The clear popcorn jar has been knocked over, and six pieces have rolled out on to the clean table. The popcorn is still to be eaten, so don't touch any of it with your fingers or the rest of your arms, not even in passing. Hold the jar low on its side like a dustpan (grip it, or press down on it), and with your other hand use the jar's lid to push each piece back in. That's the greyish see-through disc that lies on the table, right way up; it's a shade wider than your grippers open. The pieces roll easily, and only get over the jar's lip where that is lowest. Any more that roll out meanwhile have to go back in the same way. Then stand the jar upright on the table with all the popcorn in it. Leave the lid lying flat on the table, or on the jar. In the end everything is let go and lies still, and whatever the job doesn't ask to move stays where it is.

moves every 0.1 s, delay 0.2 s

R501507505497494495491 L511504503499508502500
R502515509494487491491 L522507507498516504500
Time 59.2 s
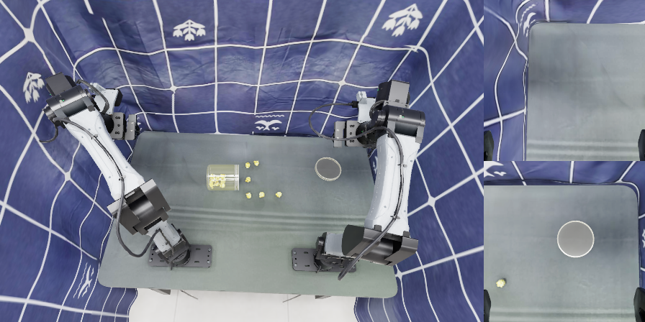C558 R580661371499588548600502500098 L416661375503588548600497498098

R501521513492482488500 L531509509498522505500
R500523514492479486500 L534508509499524506500
R499523514492478486500 L533507506500525507500
R499522514493478486500 L533505505501525507500
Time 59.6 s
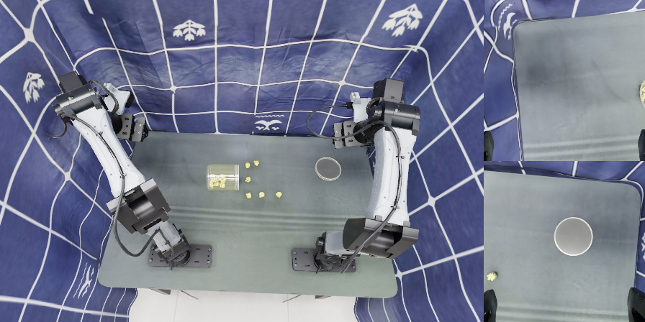C558 R579665374499591542599497511090 L423664377509590543599497485098

R499523514493478486500 L533504504502525508500
R499523513492477487500 L533504504503525507500
R498523512492477487500 L532505503503525507500
R498524512492477487500 L532506502502525506500
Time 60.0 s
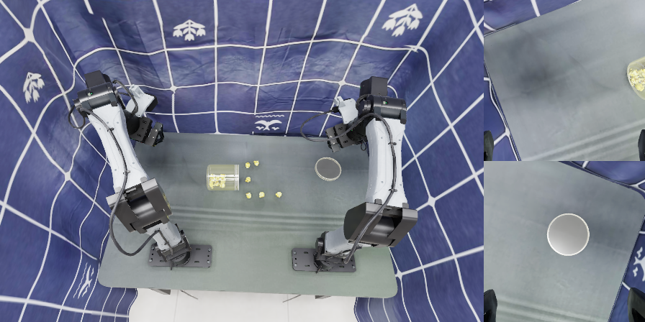C558 R579673378501594533594488532090 L434669379517591537592499461098

R497524512492477488500 L532507501502525506500
R498524511492477488500 L532507500502525506500
R498525511491477488500 L531508499503524506500
R497525510491476488500 L531508498503524505500
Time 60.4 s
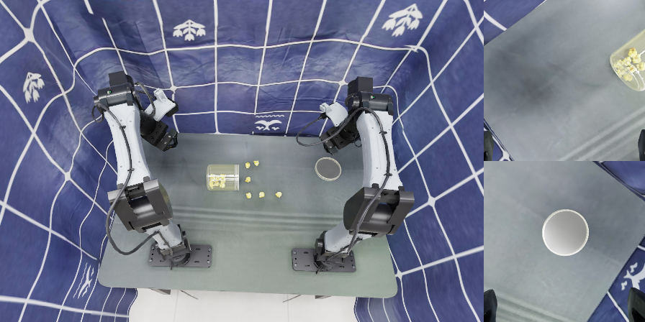C558 R578681381504597525583483553090 L444674380522593530579501439098

R497526510491476489500 L530508496503524505500
R497526509491476489500 L530507495503524505500
R497526508491477489500 L530508494503524504500
R497527507491477489500 L530508494504524504500
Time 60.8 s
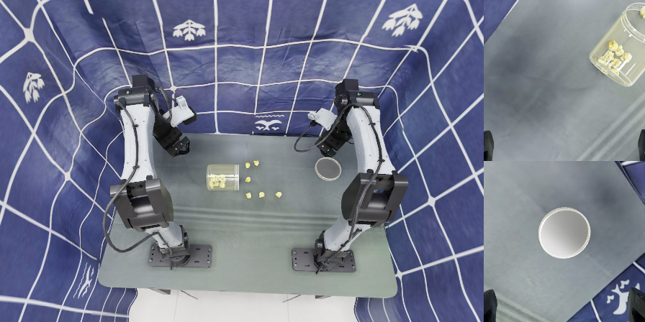C558 R576689384509598516567482572090 L455680379525594522562502422098

R500527507490477488500 L530509493504524504500
R503527506489477486500 L530508491504524503500
R504526506489477484500 L529509490504524502500
R505526505489477483500 L528510489504524502500
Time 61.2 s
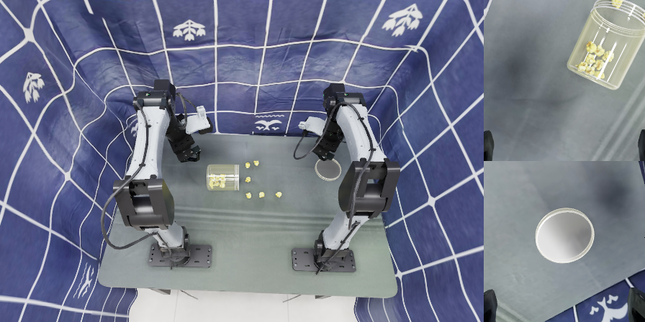C558 R575697386515598509549485586090 L465685377527595515542502409098

R507526505489478483500 L528512488504523502500
R508527505488479482500 L527513488503522501500
R509526504489481482500 L523513488503519501500
R510524504490483482500 L520513490503517500500
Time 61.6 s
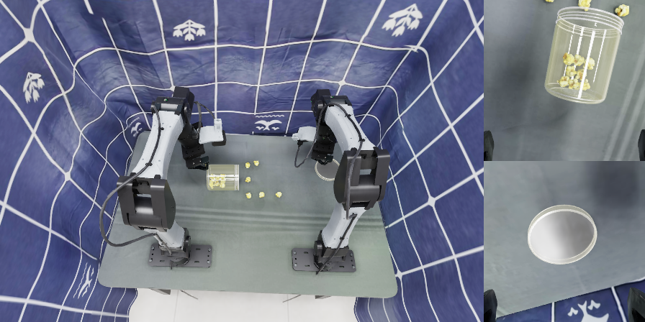C558 R576706387528596502527490596090 L474691373528596507519502402098

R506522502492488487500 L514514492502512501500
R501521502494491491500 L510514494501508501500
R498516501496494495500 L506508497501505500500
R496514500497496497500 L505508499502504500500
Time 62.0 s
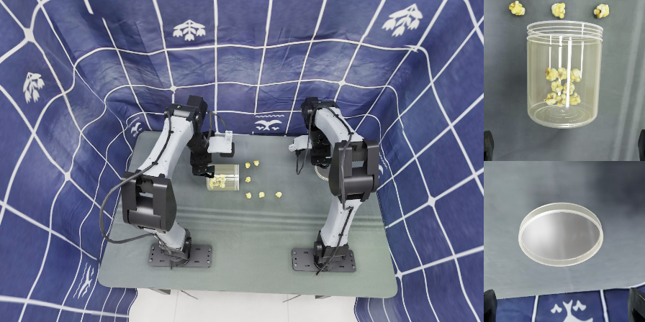C558 R578714388540591498513497599090 L479698370528596502505500400098

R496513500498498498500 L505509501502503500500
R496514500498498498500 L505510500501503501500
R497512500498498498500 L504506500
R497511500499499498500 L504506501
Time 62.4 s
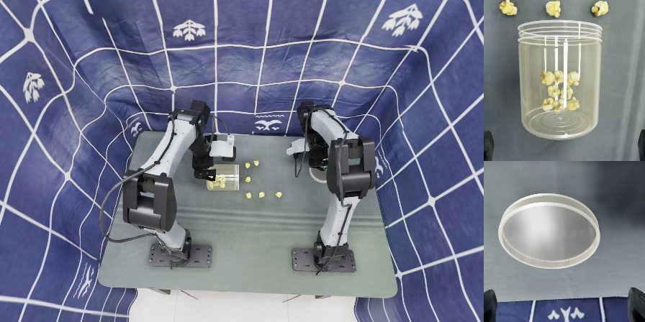C558 R577718388542591496510499600090 L480702369527596501503500400098

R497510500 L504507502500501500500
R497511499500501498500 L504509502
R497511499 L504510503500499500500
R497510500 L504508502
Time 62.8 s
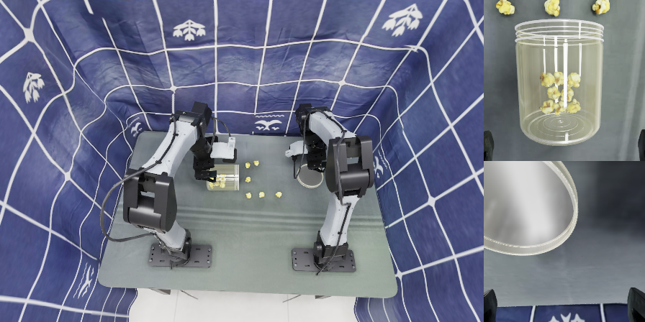C558 R576721387542591496509500600090 L481704369527596501502500400098

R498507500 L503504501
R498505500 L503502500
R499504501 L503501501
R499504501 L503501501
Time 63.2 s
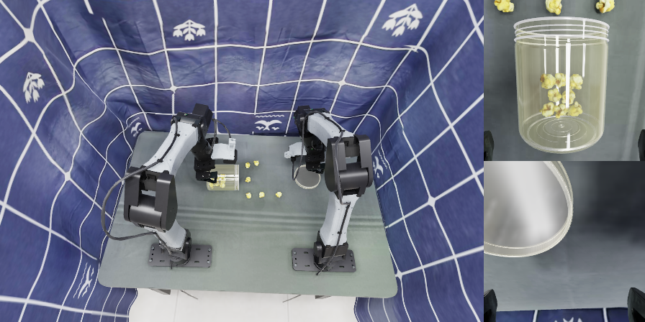C558 R576723387542591495511500599090 L481706370527596501503500400098

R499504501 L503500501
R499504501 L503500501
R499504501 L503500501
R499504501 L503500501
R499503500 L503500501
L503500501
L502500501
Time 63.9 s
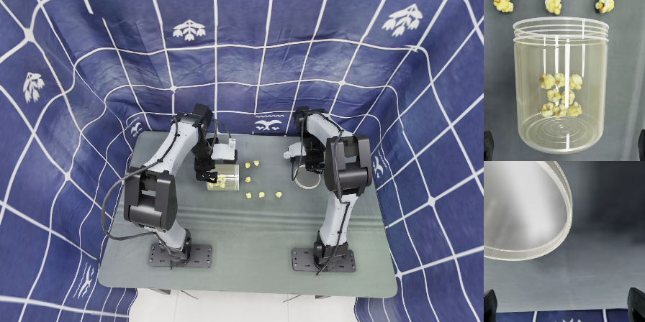C558 R575723387543590495511500599090 L481706370527596501503500400098

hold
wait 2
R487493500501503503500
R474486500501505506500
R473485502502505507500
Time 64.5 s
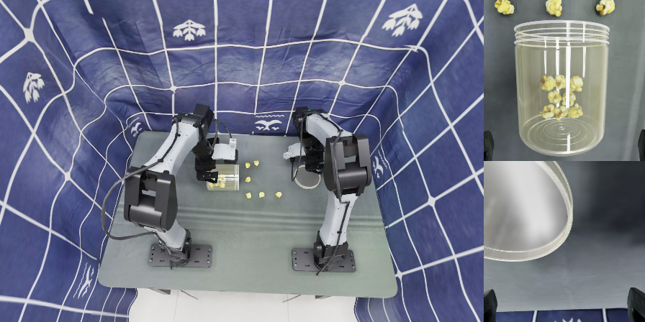C558 R575724387543590495511500599090 L481706370527596501503500400098

R471483506505507507500
R471483502505508506500
R470482501505508505500
R470483501505508505500
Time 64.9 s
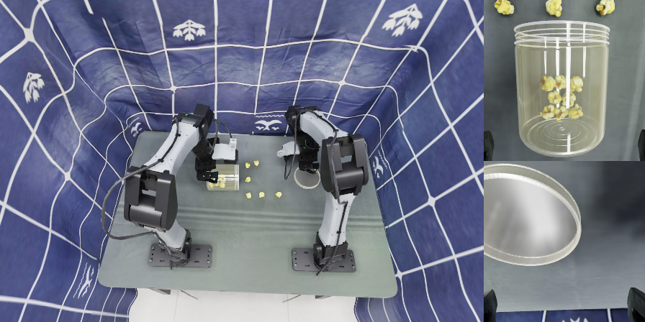C558 R568720386541591493514501599090 L481706370527596501503500400098

R475484501505508504500
R479486501505508502500
R483489502505507501500
R486490503505506500500
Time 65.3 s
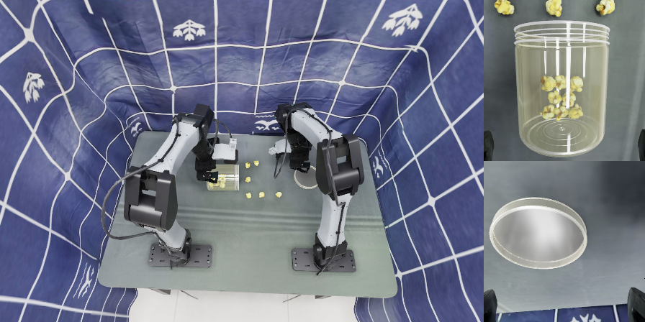C558 R560716384540591493519499598090 L481706370527596501503500400098

R488494502504506501500
R489498502503505501500
R491505501501504501500
R493509500500503501500
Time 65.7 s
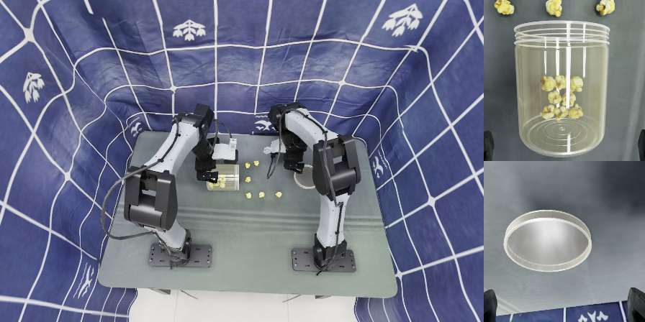C558 R557716383541591494524496597090 L481706370527596501503500400098

R494510499499503501500
R496507498
R496508497
R497508497498501501500
